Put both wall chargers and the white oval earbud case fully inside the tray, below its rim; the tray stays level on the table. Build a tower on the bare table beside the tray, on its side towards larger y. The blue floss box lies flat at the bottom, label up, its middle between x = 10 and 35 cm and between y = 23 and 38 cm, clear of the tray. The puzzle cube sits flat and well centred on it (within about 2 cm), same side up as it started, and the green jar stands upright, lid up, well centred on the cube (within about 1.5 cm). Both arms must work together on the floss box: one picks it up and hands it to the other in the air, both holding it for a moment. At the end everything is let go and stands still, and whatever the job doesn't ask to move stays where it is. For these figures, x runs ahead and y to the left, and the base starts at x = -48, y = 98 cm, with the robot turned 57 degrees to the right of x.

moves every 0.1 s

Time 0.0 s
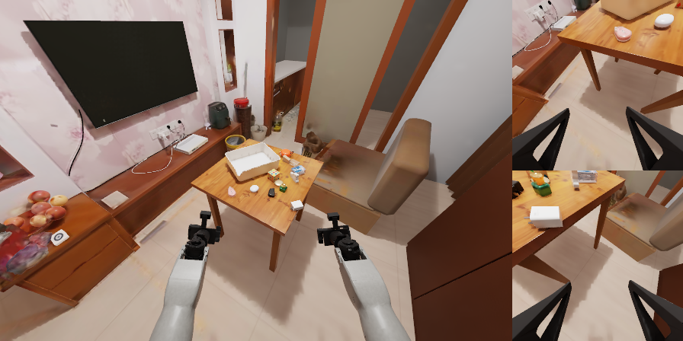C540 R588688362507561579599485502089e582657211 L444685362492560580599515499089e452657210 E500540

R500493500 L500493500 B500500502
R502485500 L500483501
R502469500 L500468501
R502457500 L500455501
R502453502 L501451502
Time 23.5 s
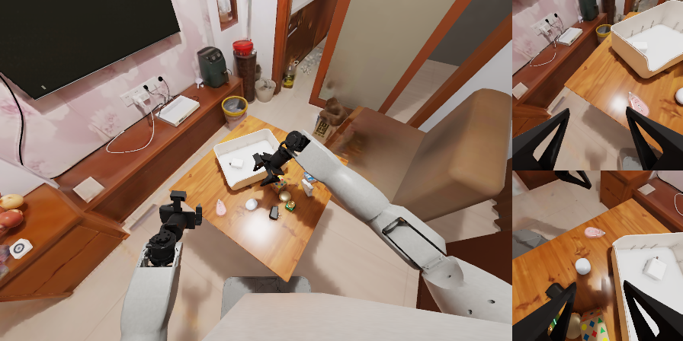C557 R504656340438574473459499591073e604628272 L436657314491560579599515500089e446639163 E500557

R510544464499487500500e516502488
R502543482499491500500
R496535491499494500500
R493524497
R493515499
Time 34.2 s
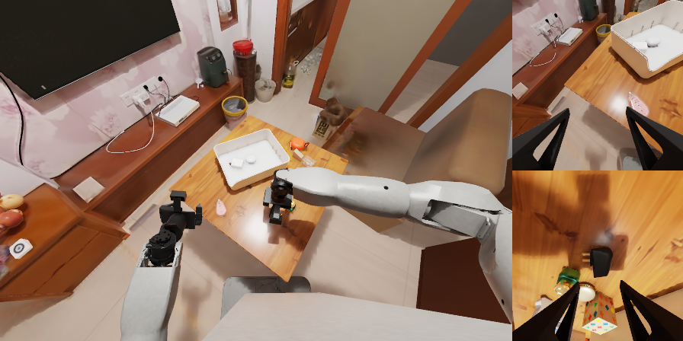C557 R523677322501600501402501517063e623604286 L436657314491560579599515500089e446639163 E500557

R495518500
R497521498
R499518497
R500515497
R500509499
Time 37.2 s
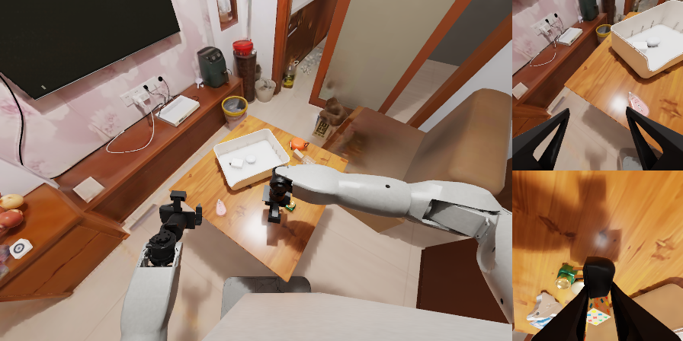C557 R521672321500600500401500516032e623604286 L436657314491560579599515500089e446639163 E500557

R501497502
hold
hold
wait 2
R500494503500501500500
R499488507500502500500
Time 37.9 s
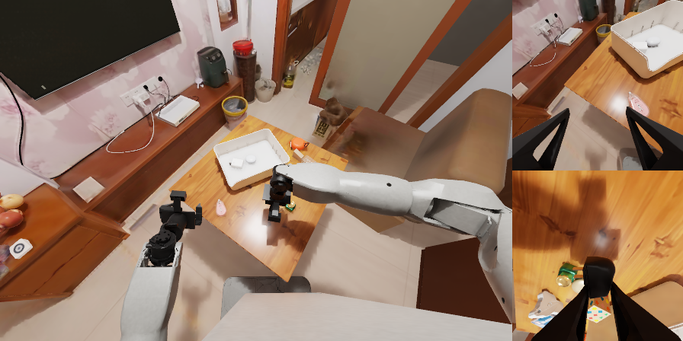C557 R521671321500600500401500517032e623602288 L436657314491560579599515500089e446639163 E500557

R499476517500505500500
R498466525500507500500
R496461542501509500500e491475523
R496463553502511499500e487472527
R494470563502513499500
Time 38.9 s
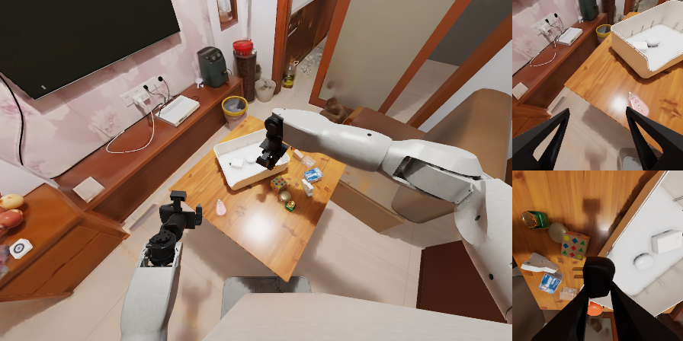C557 R519655368502600499417502556032e605590304 L436657314491560579599515500089e446639163 E500557

R491518556501514500500
R491535546500513500500
R493550525500511500500
R495560508499510499500
R495554496498506499500
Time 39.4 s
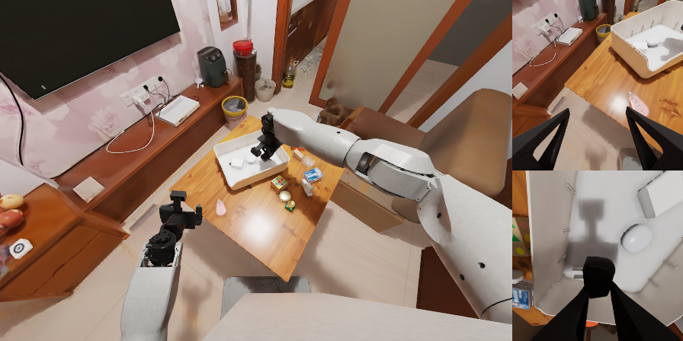C557 R517673386500600500431500572032e587594306 L436657314491560579599515500089e446639163 E500557

R498544496498504499500
R498527498
R496515500
R497507502
R498506501
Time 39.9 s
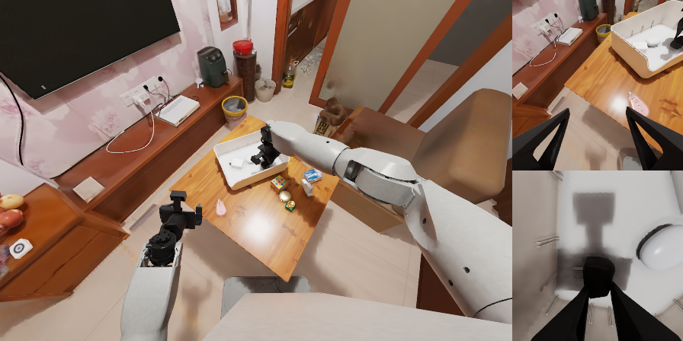C557 R517684385501600499433502574032e582599304 L436657314491560579599515500089e446639163 E500557

R498503500501499500523
R498501500501499500523
R499501500500500500516
hold
hold
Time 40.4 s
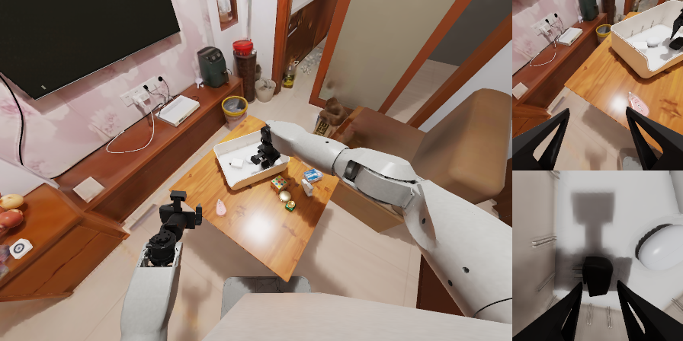C557 R517685385501600500433501574054e582599304 L436657314491560579599515500089e446639163 E500557

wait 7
R500493500
R500485500
R501470500499500501500
R501457502499501502500
R514445504497503505500
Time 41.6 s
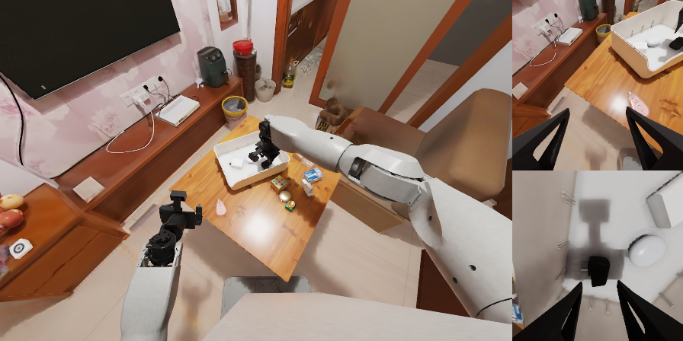C557 R515674383499600496432502573054e587597305 L436657314491560579599515500089e446639163 E500557

R524440503495505508500
R544454498493506509507
R560470494493507510507
R571489490491507511508
R575501486490507511505
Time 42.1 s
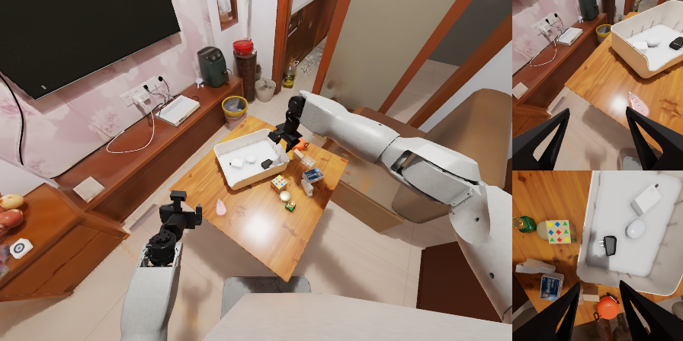C557 R534654382479597486439498580062e608592302 L436657314491560579599515500089e446639163 E500557

R575507485490508512507
R572506486490508512505
R568504486491507512506
R567501487492507513505
R567503488492507513506
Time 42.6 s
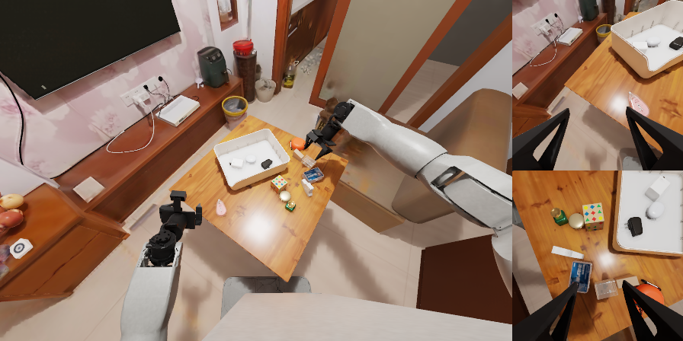C557 R566655375456586474449500586071e628594289 L436657314491560579599515500089e446639163 E500557

R568507487493507511500e531495478
R558524486494506509505e522500482
R547534487495505508500
R523539490496504506500
R499539490496502505500
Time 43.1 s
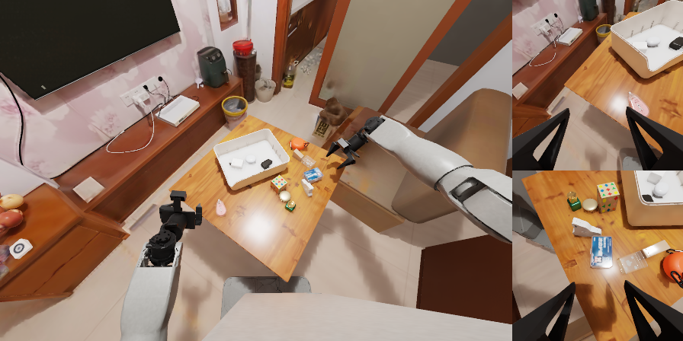C557 R590667370442576472457501590076e636596282 L436657314491560579599515500089e446639163 E500557

R487528495498500504500
R486519498
R493507500e498499503
Re502495502
R503496503
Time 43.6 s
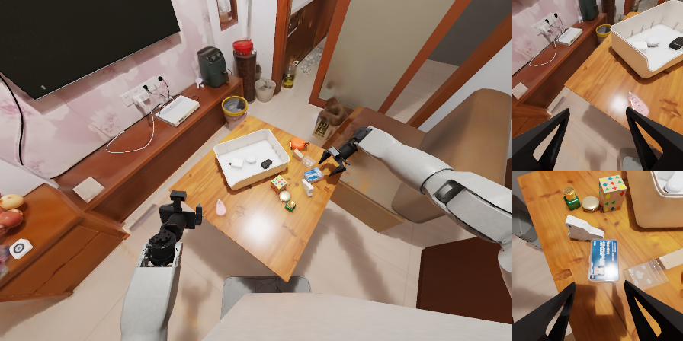C557 R584676367440574469456502590076e631599283 L436657314491560579599515500089e446639163 E500557

R504496503
R503497502
R502498501
R502498501
hold
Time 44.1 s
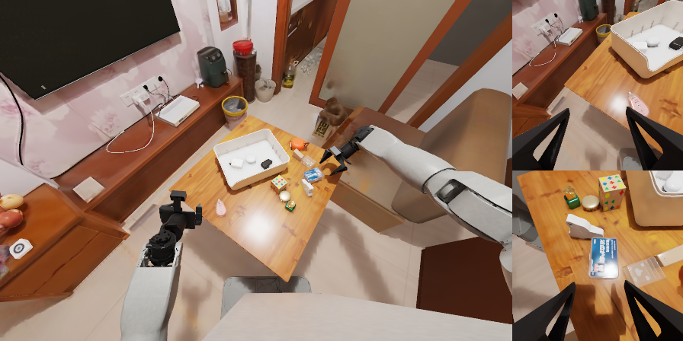C557 R585675368440574470456501590076e632599283 L436657314491560579599515500089e446639163 E500557

hold
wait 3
R495504500
R490507500500501500500
R488510499
R489511497
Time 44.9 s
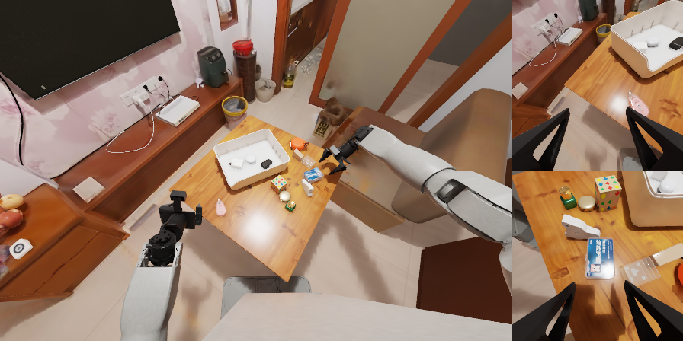C557 R584676369439574472458500591076e632599283 L436657314491560579599515500089e446639163 E500557

R492509496
R495505497
R499503499
R499502500
R499502499
R499502499
hold
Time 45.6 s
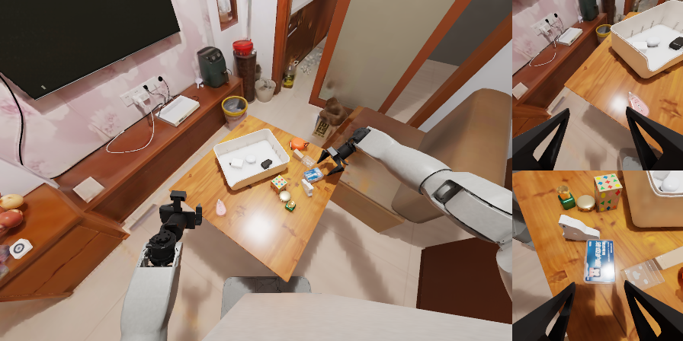C557 R582677369439574472458500591076e631600283 L436657314491560579599515500089e446639163 E500557

R495505497500502499500
R490509493499503499500
R489511491
R493512492
R494509495500501500500
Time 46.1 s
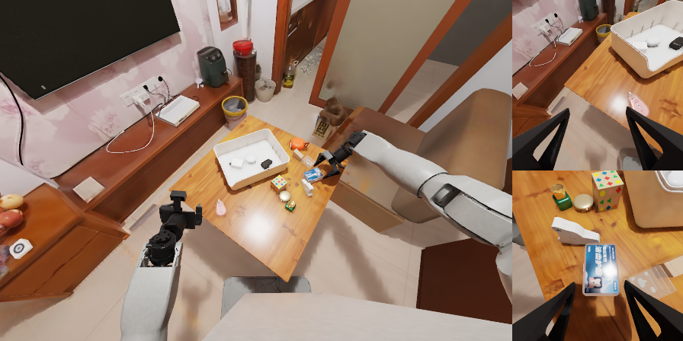C557 R578681367439574473460501592076e631601282 L436657314491560579599515500089e446639163 E500557

R495507497
R495506496
R495507496
R495506497
R495505497
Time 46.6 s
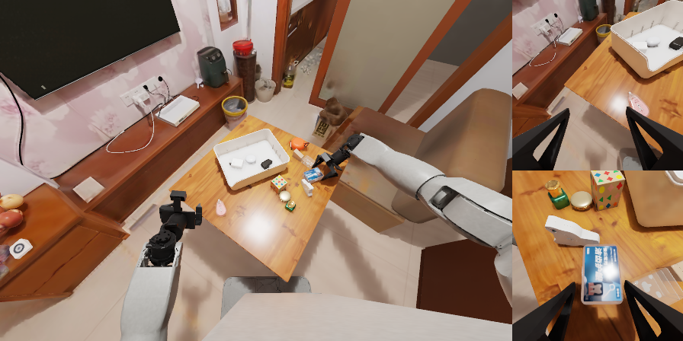C557 R577683366439574474461500592076e631603281 L436657314491560579599515500089e446639163 E500557

R496504498
R497503499500500500494
R499502499500500500494
R499502499499500500488
R500501499499500500488
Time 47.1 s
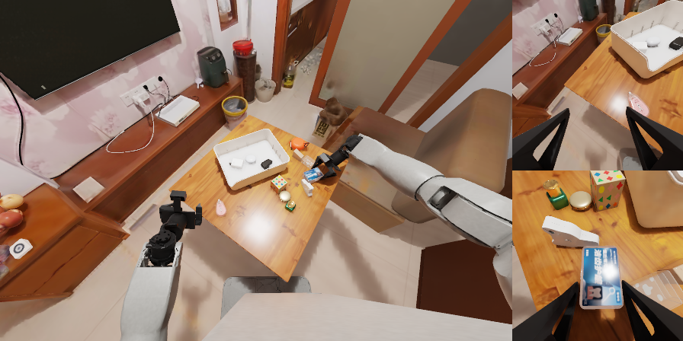C557 R576684365438574474461500592063e630603281 L436657314491560579599515500089e446639163 E500557

R499501499500500500488
R500501499500500500488
R501501499500500500488
R500501499500500500494
R501501499500500500494
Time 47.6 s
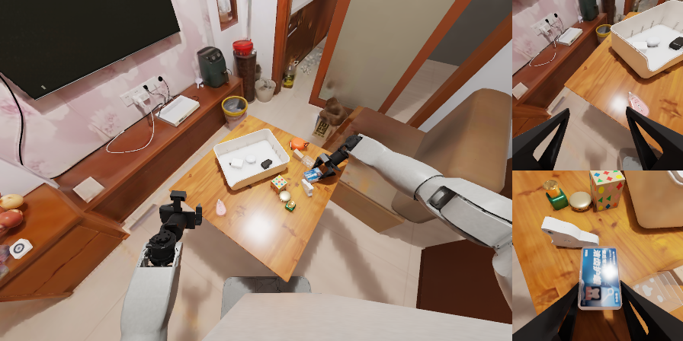C557 R575684365438574474461500592059e630603281 L436657314491560579599515500089e446639163 E500557

R500501499500500500494
R500501499500500500504
R500501499
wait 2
R503498500 L503499500500501500500
R507495499 L507499500500503500500
R506485499 L513498501500507499500
R506475502 L517498501500509498500
R502457502 L520496502501512498500
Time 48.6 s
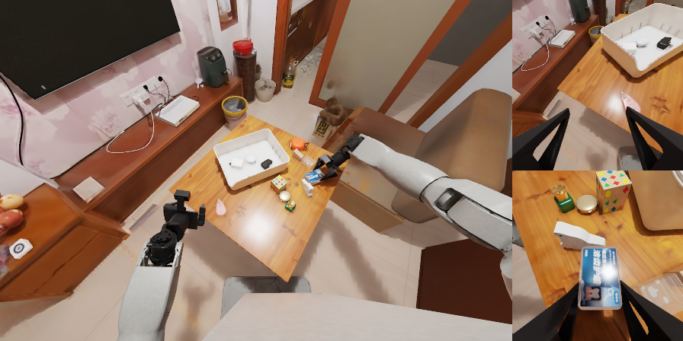C557 R576681362440574472460503592059e634602279 L441656314500560580599513490089e441638163 E500557

R497443503 L523496502501515498500
R476448496502499501500 L524496502500518498500
R458464488502498500500 L524496502500519498500
R444482479501496501500 L524496503500520498500e451488516
R437494472500495501500 L524496504500521498500e452487520
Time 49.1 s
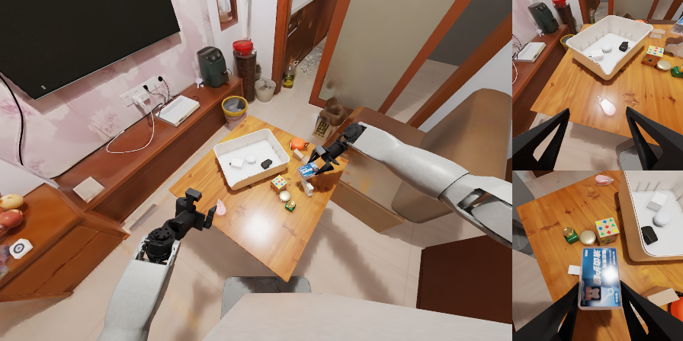C557 R560663357440575472459501591059e639597278 L455653314529559575591507460089e424633167 E500557

R438498472500496501500 L524496505500522498500
R439496474500496500500 L521496505501521498500
R440494476500496500500 L522496505500520498500
R438494476501496501500e478517506 L523497505499520498500
R437493476501495502500e476519506 L522496507500519499500
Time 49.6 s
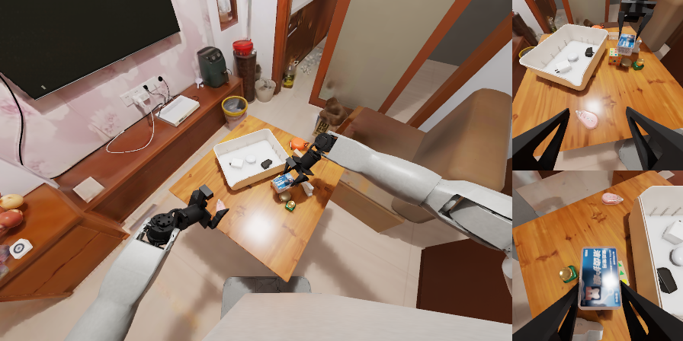C557 R532663344442575468454502589059e632602280 L469652315558558558570501429089e407629180 E500557

R437496474500496502500 L520495508501517499500
R440496475500496501500 L520497507500514499500
R442495477500496501500 L520498508500512499500
R451494482 L516499509501508499500
R459494486 L513500510501505499500
